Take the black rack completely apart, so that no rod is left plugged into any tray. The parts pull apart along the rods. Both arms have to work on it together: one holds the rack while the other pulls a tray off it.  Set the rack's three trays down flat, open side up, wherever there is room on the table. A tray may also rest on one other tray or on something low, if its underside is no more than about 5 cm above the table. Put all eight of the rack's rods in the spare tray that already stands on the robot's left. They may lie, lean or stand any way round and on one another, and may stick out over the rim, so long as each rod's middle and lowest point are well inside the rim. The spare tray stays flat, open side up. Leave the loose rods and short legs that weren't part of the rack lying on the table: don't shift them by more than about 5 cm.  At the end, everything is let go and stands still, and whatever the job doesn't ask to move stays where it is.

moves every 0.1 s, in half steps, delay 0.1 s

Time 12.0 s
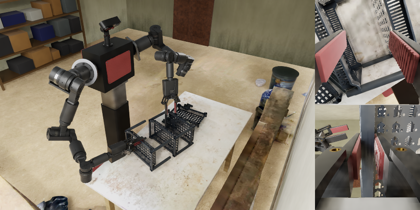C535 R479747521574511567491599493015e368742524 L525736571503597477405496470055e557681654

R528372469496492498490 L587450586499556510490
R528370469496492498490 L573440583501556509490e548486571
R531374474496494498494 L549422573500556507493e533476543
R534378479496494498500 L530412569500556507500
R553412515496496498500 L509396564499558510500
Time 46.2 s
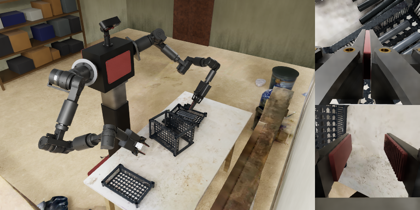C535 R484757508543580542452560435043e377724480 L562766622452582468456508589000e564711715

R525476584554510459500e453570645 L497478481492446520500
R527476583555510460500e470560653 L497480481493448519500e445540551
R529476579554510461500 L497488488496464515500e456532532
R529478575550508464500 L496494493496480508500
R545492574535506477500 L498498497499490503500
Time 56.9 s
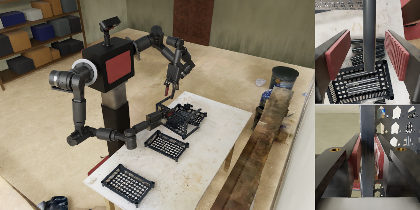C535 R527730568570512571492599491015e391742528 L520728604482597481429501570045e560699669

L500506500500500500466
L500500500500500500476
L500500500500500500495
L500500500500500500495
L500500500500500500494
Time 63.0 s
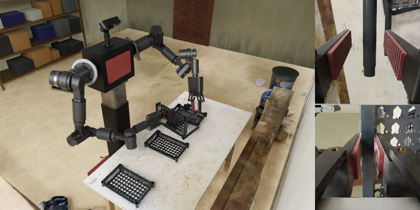C535 R527730568570512571492599491015e391742528 L563730562506590458433535565042e560694664

hold
hold
hold
L498502501501500502487
L495504503502502503487
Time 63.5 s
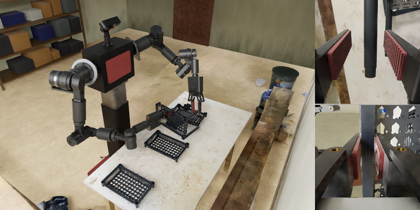C535 R527730568570512571492599491015e391742528 L563730562506590458433535565041e560695664

L497502502501502502471
L500500500500500500483
L500500500500500500489
L500500500500500500495
L500500500500500500494
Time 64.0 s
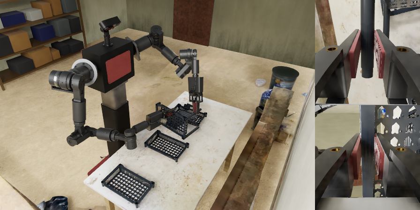C535 R527730568570512571492599491015e391742528 L562730562505591459433534566017e560695664

L500500500500500500494
L509500510500500500504
L519500521
L534498533
L546500544
L559504566500502500500
L570510586503508501500
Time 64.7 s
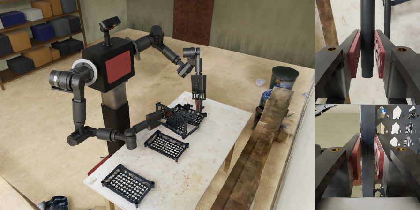C535 R527730568570512571492599491015e391742528 L569730569504591458434534567017e563696670

L544532586508526502500
L510550580514542503500
L488562575517552503500
L479566572518556505500
L476568572518558505500
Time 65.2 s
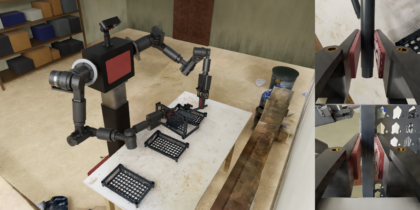C535 R527730568570512571492599491015e391742528 L574740590491594468463526589017e568698683

L476568572519558504500
L476568572519558504500
L476568572518558502500
L476568572518558502500
L476568572519558504500
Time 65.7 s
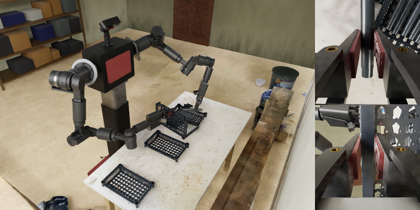C535 R527730568570512571492599491015e391742528 L569758608478597493517511598017e568699685

L479570562518550502500
L481572554516544502500
L488580532508526502500
L495586513503506501500
L499568506
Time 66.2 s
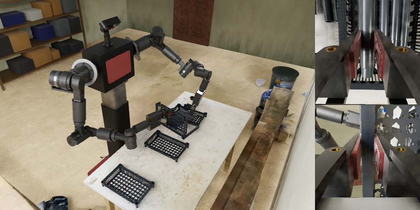C535 R527730568570512571492599491015e391742528 L564777620478597513551501586017e565702684

L498546504
L498520501
L498506501
hold
hold
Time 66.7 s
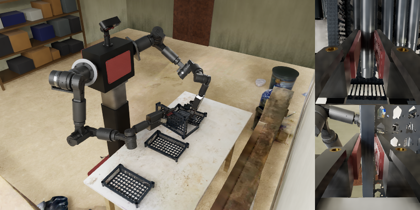C535 R527730568570512571492599491015e391742528 L564784621477597513551500586017e564705685

L500500500500500500514
L501500497500500500510
L502500499500500500508
hold
hold
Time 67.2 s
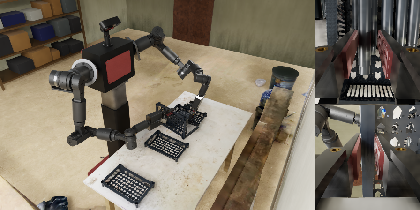C535 R527730568570512571492599491015e391742528 L564785621477596513551500586026e564705685

hold
L500480500
L499458498
L497430499500498500517
L496410498500496500517
L483430497499478498513
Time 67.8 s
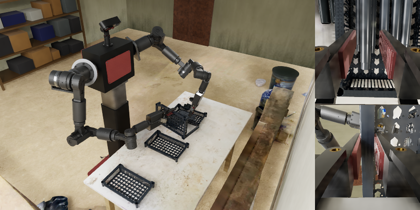C535 R527730568570512571492599491015e391742528 L563775621477596514550500586035e565703685

L468460495499458498500
L453478498498446501500
L445482496498438501500
L443484497498436501500
L443482497498438501500
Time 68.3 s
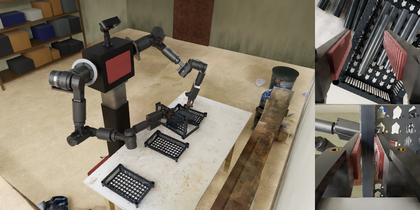C535 R527730568570512571492599491015e391742528 L553765620474597502505500600042e564706690

L443482497498438501500
L443482497500436500500
L443484497500438500500
L443484497497440499500
L436498480497452499500
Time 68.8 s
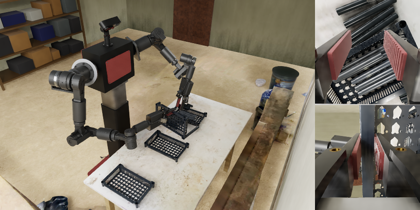C535 R527730568570512571492599491015e391742528 L539760619478597487446499584042e558716696

L429510463499464498500e451538470
L425526447500482500500e452530453
L425538435
L445532448
L462520465
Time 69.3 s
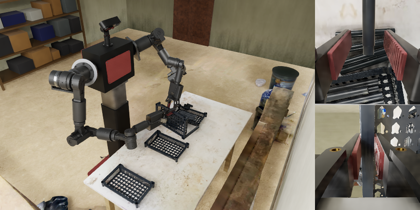C535 R527730568570512571492599491015e391742528 L522765608481597482429499570042e548723690

L484510484
L495504496
hold
hold
L500500500500500500468
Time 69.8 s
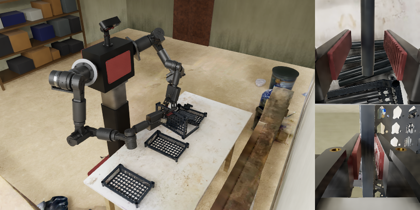C535 R527730568570512571492599491015e391742528 L519767605481597482429499570042e546723687

L500500500500500500468
L500500500500500500477
L500500500500500500495
L500500500500500500494
L500500500500500500494
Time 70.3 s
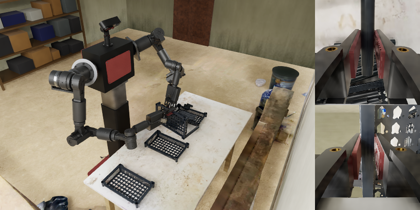C535 R527730568570512571492599491015e391742528 L519767605481597482429499570017e546723687

L511500509500500500504
L521500520
L532500534
L542500544
L558500555500506500500
L573502562500514500500
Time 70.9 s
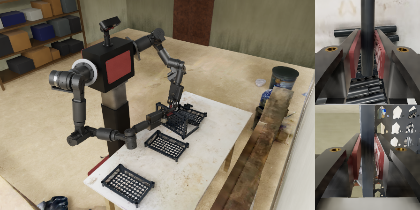C535 R528730568570512571492599492015e391742528 L526767611481596481430500571017e549723693

L573504547500532500500
L563504530502548499500
L564502520502554499500
L566502519500558500500
L567504520501560502500
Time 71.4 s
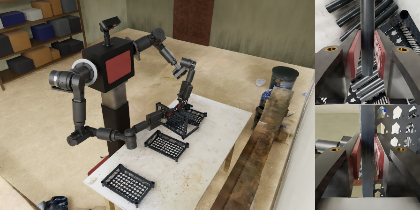C535 R528730568570512571492599492015e391742528 L543768621476597490465500594017e558716700

L566502519503558501500
L566502519502558499500
L566502519500560500500
L566502519502558499500
L563502518502556499500
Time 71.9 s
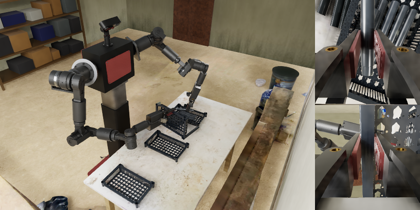C535 R528730568570512571492599492015e391742528 L559769626474596505523501597017e566706695

L549514513502544499500
L538526510502530499500
L519552507500516500500
L507572503
L499562503
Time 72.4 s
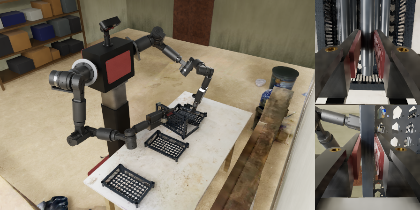C535 R528730568570512571492599492015e391742528 L569775628478597512551501586017e568702692

L499544503
L498520501
L498506501
hold
hold
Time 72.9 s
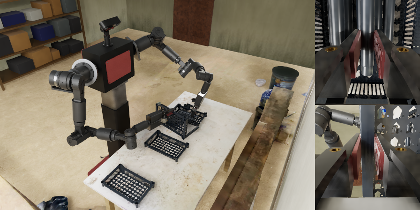C535 R528730568570512571492599492015e391742528 L569784629477597512551501586017e566705692

L500500500500500500514
L500500500500500500510
L500500500500500500508
hold
hold
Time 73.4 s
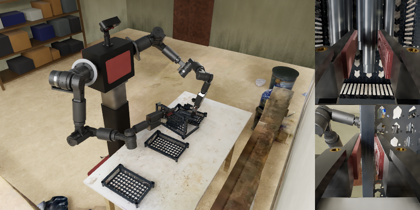C535 R528730568570512571492599492015e391742528 L569784629477597512551501586026e566705692

hold
L500480500
L500458500
L499430496500498500517
L502408489497494499517
L506432462492476498513
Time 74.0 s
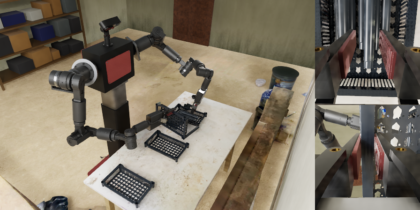C535 R528730568570512571492599492015e391742528 L569777629477596513550500586030e567703692

L509464441487458499500
L506480423484446498500
L507482413482440498500
L507482411481438496500
L508484412481438496500
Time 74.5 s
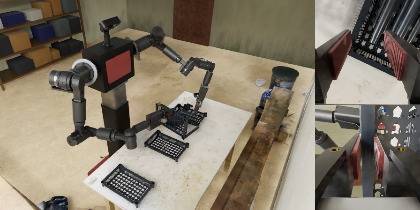C535 R528730568570512571492599492015e391742528 L571765611478597490506511599043e568703691

L507484411479438497500
L507484411479438497500
L507484413481440496500
L505484415482440498500
L488496407484452498500
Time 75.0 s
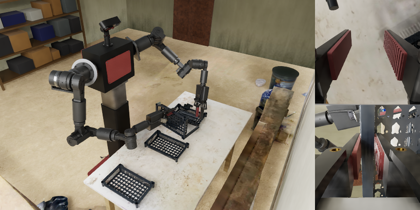C535 R528730568570512571492599492015e391742528 L574761588495593465449528581043e562709690

L472508401488462496500
L454524406493482497500
L440536415
L453530440
L468520459
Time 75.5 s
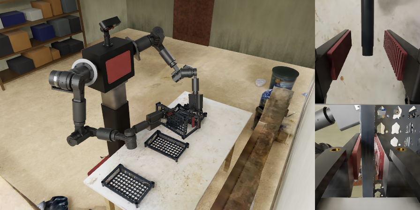C535 R528730568570512571492599492015e391742528 L565766566505591458433534566043e554713679

L487510480
L496502493
hold
hold
L500500500500498500468
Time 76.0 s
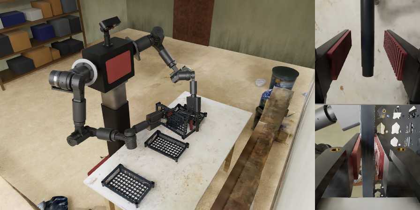C535 R528730568570512571492599492015e391742528 L563767563505591458433534566043e552713675

L500500500500498500468
L500500500500500500477
L500500500500500500494
L500500500500500500494
L500500500500500500494
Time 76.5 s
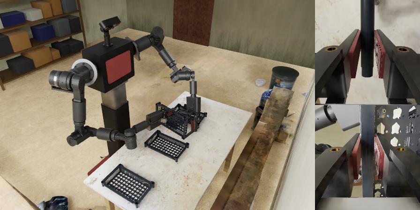C535 R528730568570512571492599492015e391742528 L562767563505591458433534566017e552713676

L509500510500500500504
L521500520
L532500534
L543500543
R494506492492498506490e499496467 L550502563503508501500
R489510483485498510490e503494447 L552502578506516501500
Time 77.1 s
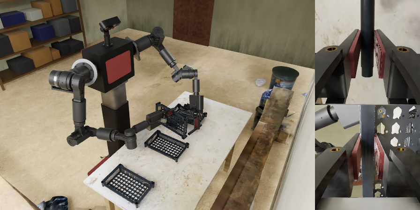C535 R527730568569513571491599491015e392742526 L569767570504591458434534567017e555713681

R482516462468496521490 L531502583510530501500
R474524447456494532490 L505504579514546503500
R471524435447492533490 L490504579517554503500
R469524432445492537490 L490502582517556503500
R466528431444492535490 L490502582517558503500
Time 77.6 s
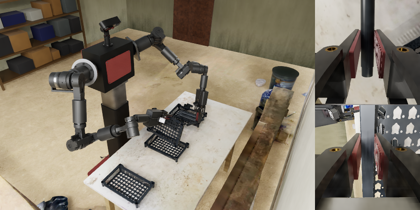C535 R521735559560546566470589466015e399736506 L572769588491594468461526588017e562710690

R464534432446492534490 L490502582518558502500
R458548434448492537490 L488502583518556502500
R457556433446492539490 L487502581518556502500
R453568430447492540490 L489502580518558502500
R453578430449494539490 L489502580518558502500
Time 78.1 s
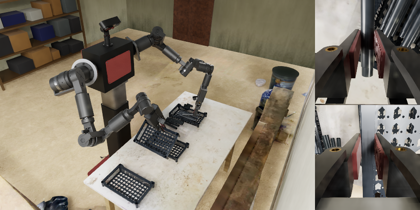C535 R510747542532587537448549430015e422716488 L569769610478597492514511598017e567703690

R452590429449494539490 L491508566516546502500
R451594427449492539490 L491514552513536501500
R462602444461494531490 L496542529507520500500
R473610460472496523490 L499566513503508501500
R485596481486498512490 L497558507
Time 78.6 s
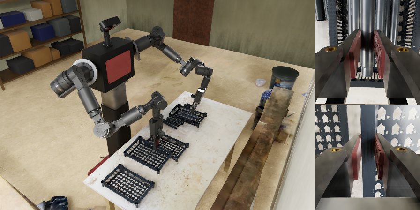C535 R498773523497600494445494417015e434707492 L567775624478597512551501586017e567701688

R495576496e486530522 L498540504
R498552501e487524516 L498520501
R497536502 L500508500
R497516499
R499506498
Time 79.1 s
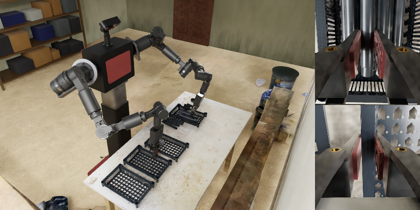C535 R497788522494599491446489417015e432712496 L567782625478597513551501586017e566704689

hold
hold
hold
R500500500500500500522 L500500500500500500514
R500500500500500500522 L500500500500500500510
R500500500500500500520 L500500500500500500508
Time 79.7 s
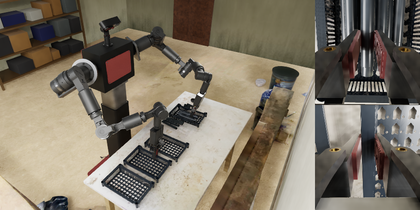C535 R497789522494599491446489417022e432712496 L567782625478597513551501586022e566704689

R500500500500500500507
hold
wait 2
R500484500 L500484500
R500468500 L500468500
R500432500 L500432500
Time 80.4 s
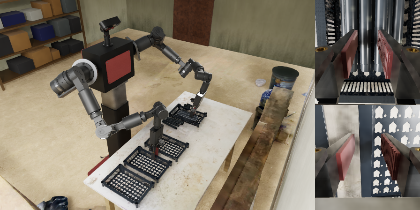C535 R496787522494599490446488417035e433712495 L567781625478597513552500586027e566703689

R500404500 L502402499
R504398499 L502398496
R504404499 L502404496
R504430499 L502432499
R504456499 L502456499
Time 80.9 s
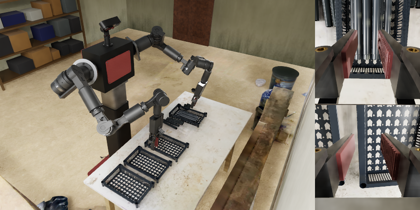C535 R497765522494599490446489417035e438705494 L567759625478597513552500586027e570696686

R503480501 L500480500
R500494500 L499494498
hold
hold
hold
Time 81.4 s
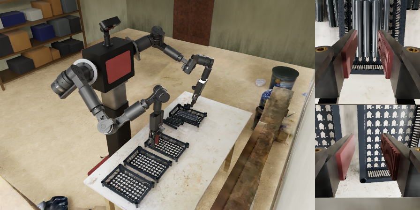C535 R497761522494599490446489417035e440703494 L567755625478597513552500586027e570695686

hold
hold
hold
hold
hold
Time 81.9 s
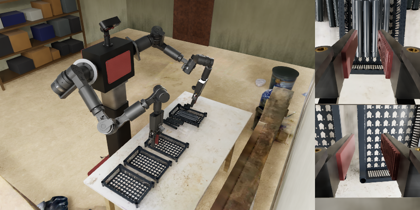C535 R497761522494599490446489417035e440703494 L567755625478597513552500586027e570695686

hold
hold
hold
hold
hold
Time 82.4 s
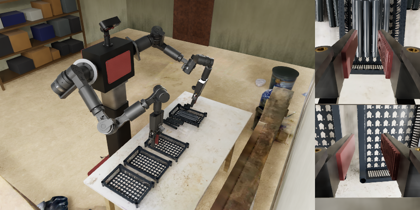C535 R497761522494599490446489417035e440703494 L567755625478597513552500586027e570695686

done
